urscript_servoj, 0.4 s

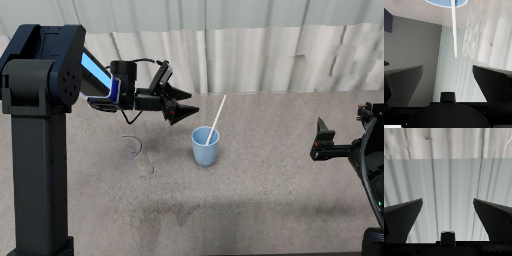R joints -1 1 0 0 1 0, 246 -263 296, 100 -3 -5, 3 100 1, 84. L joints -8 123 72 14 67 29, 442 26 216, 15 -96 -25, 97 19 -14, 77. Camera -146 42 664, 74 -2 -68, -6 -100 -3
servoj([-0.0104, 0.0165, -0.0066, 0.0076, 0.0108, -0.0016]) # right
rq_move(0) # right
servoj([-0.1348, 2.1527, 1.2650, 0.2365, 1.1713, 0.5101]) # left
rq_move(21) # left

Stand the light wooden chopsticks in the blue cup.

servoj([-0.1279, 2.1238, 1.2625, 0.2001, 1.1767, 0.5213]) # left
rq_move(1) # left
